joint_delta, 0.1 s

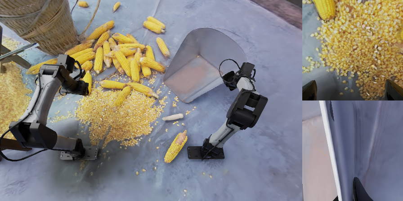R joints -27 104 72 -24 -17 36, 428 -513 120, 61 2 -79, -67 -52 -53, 3. L joints -4 82 83 -78 0 3, 277 329 224, 22 -2 -98, -12 -99 -1, 73. Camera -166 -32 972, 46 -1 -89, 0 -100 1

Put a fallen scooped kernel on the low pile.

R498499500502503501497 L599463603460529555519
